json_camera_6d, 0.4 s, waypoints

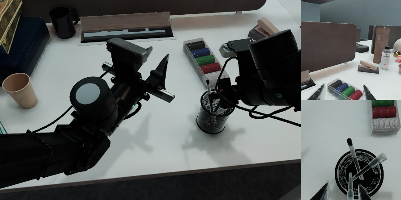R 172 -19 560, -27 -2 96, 95 -17 27, 32. L 14 -93 515, 56 -75 36, 82 42 -39, 40. Camera 605, 0 -62 -79
{"right": {"position": [0.172, -0.019, 0.560], "rotation": [-0.159, -0.985, -0.062, 0.949, -0.170, 0.267], "gripper": 0.032}, "left": {"position": [0.014, -0.093, 0.515], "rotation": [-0.134, -0.514, -0.847, 0.819, 0.424, -0.387], "gripper": 0.040}}

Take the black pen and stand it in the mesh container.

{"right": {"position": [0.177, -0.032, 0.531], "rotation": [-0.159, -0.986, -0.052, 0.952, -0.167, 0.255], "gripper": 0.033}, "left": {"position": [0.014, -0.094, 0.516], "rotation": [-0.132, -0.515, -0.847, 0.817, 0.426, -0.387], "gripper": 0.040}}
